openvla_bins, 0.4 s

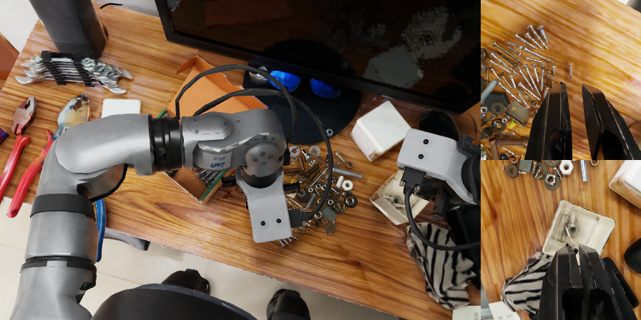R 247 41 575, -23 21 95, 41 -86 29, 5. L 31 77 634, 6 60 80, -99 16 -5, 12. Camera 669, 0 -28 -96

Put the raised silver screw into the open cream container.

130 132 153 128 128 128 0 128 136 140 128 128 128 40
